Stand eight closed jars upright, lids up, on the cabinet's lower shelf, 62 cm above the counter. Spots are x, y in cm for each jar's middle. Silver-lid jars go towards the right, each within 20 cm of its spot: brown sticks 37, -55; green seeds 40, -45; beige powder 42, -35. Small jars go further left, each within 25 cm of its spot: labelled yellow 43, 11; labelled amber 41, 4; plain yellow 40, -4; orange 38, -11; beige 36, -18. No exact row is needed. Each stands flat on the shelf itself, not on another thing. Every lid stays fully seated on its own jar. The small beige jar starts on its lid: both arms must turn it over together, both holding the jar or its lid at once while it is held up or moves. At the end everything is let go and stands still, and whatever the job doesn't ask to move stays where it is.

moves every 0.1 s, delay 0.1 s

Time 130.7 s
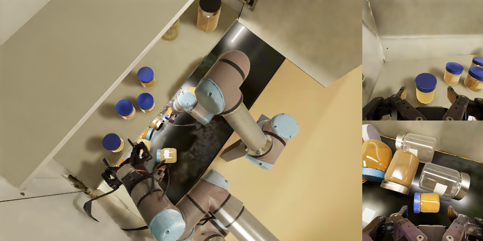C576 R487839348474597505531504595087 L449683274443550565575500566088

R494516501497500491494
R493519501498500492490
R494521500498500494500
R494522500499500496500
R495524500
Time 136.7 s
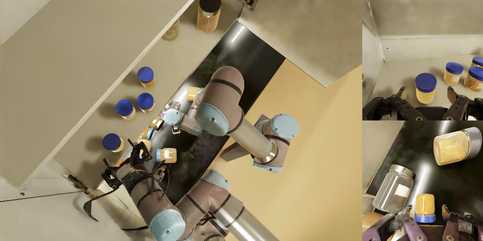C576 R490839344501595530595509469067 L449683274443550565575500566088

hold
hold
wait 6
R497503496
R494506492
R494507492
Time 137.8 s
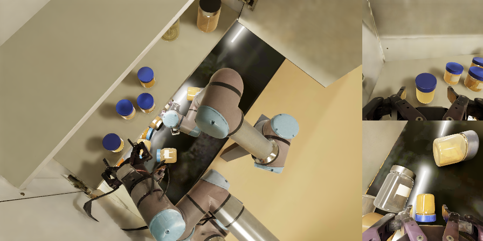C576 R489839343502595532595508469067 L449683274443550565575500566088

R495511496
R497515500
R499519504
R500521506
R500523507
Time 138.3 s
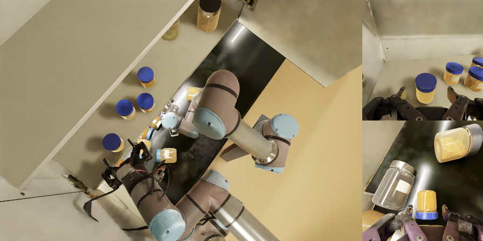C576 R488843343502595532595508469067 L449683274443550565575500566088

R501523508
R501521507
R501519507
R500516506
R500511504
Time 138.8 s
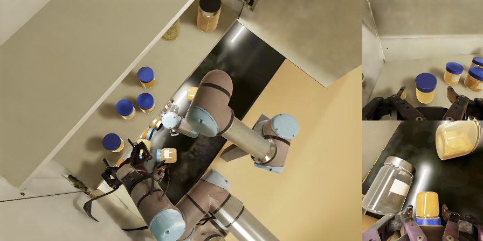C576 R488849345502595532595508469067 L449683274443550565575500566088

R500506502
R500502501500500500460
R500500500500500500460
R500499500500500500460
R500498500
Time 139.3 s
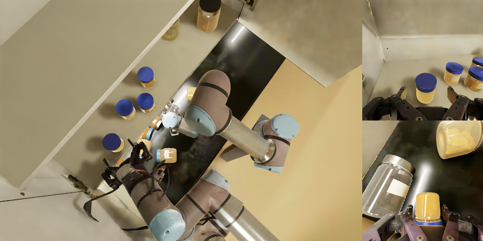C576 R488850345502595532595508469059 L449683274443550565575500566088

R500498500500500500460
R500497500500500500460
R500497501500500501460
R500497501500500501460
R501491500
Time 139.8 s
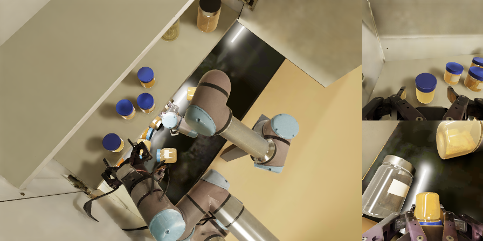C576 R488850345502595532595508469052 L449683274443550565575500566088

R500486501
R500480500
R500477500
R500476500
R500480500
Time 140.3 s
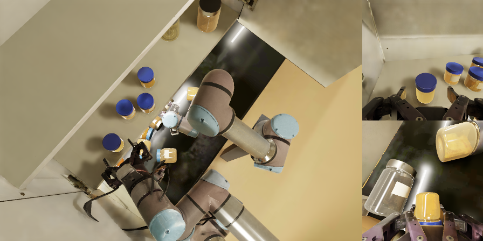C576 R488845345502595532595509469052 L449683274443550565575500566088

R501485500
R501491500
R501495500
R501497500
hold
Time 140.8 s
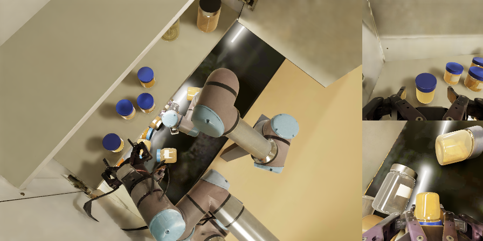C576 R488842345502595532595509469052 L449683274443550565575500566088

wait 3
R499497500
R495490498498501503490
R490478495496503506490
R483463491494505510490
R478447486491507515490
R473430481488509520490
